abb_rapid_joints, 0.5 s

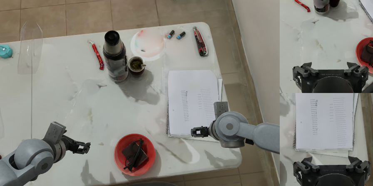R joints 14 24 -84 123 139 -20 61, 327 -249 103, 14 0 -99, -6 -100 -1, 101. L joints -63 -5 129 -131 -96 41 -22, 347 244 171, 34 -22 -91, -53 -85 1, 101. Camera 142 34 1182, 33 -3 -94, -9 -100 0
T_ROB_R: MoveAbsJ [13.7,23.8,-83.5,123.4,138.9,-19.9,61.1], vmax, fine, tool0;
T_ROB_R: g_MoveTo 100.8;
T_ROB_L: MoveAbsJ [-63.3,-4.9,128.9,-131.3,-95.8,41.1,-22.4], vmax, fine, tool0;
T_ROB_L: g_MoveTo 101.1;

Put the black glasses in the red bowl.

Stop;
